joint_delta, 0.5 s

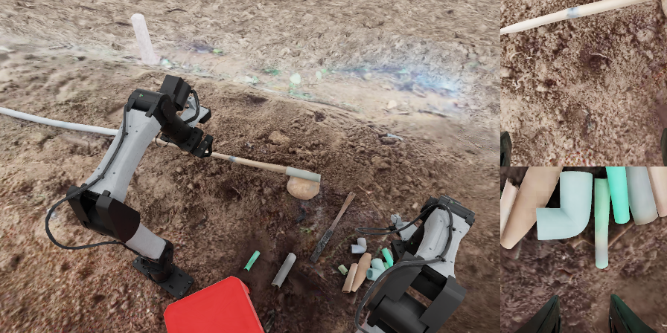R joints -10 108 95 -80 2 -44, 332 -330 498, -8 -2 -100, 56 -83 -3, 34. L joints 13 77 96 -82 5 11, 278 313 670, 45 1 -89, 2 -100 -1, 98. Camera -143 -142 1254, 56 35 -75, 53 -85 0

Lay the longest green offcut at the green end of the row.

R471517491539500456501 L500500500500500500501
